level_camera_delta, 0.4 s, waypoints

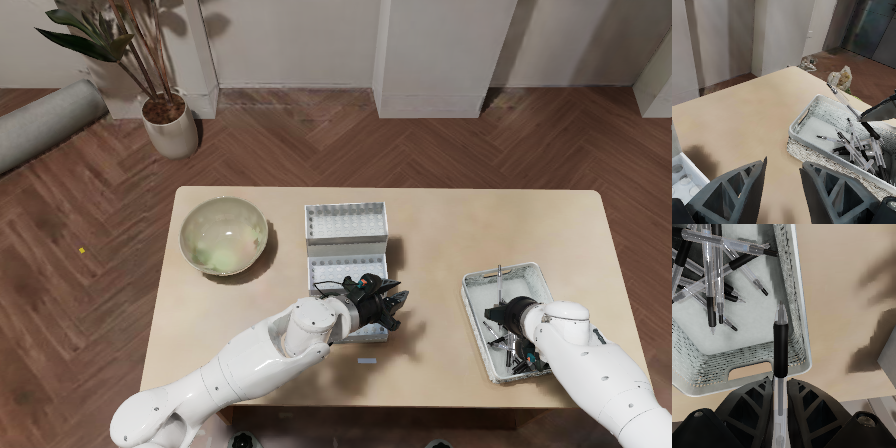R 367 1135 446, -12 84 52, -99 -14 0, 8. L 133 1062 450, 72 47 51, 64 -17 -75, 23. Camera 1300, 0 87 50, 100 0 0

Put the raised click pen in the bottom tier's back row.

R442494494526471506492 L533484507484505487501
